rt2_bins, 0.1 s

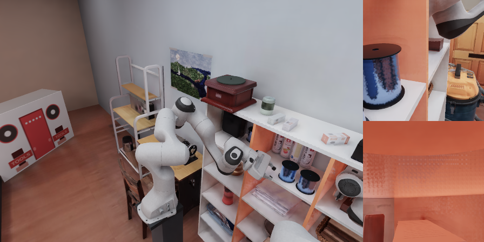R 723 -269 106, 88 14 -46, 46 -3 89, 38. L 483 -5 89, 29 -88 -37, -95 -31 0, 77. Camera -411 -365 842, 54 70 -47, 79 -61 0

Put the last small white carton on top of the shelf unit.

0 128 128 128 128 128 128 143 128 128 128 128 128 128 0
